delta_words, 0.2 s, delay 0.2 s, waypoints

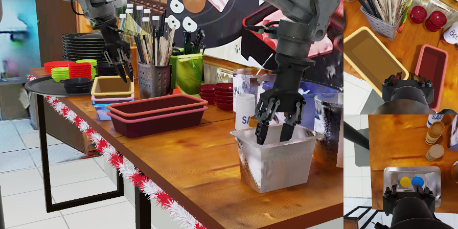R 203 309 845, -17 98 1, 89 15 42, 56. L -135 264 1325, 33 94 8, 76 -21 -61, 29. Camera 392, 0 27 96, 100 0 0

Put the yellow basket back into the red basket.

R right 7 up 62 cw 1 tipright 1 open 3 L left 49 down 3 away 24 ccw 15 open 1
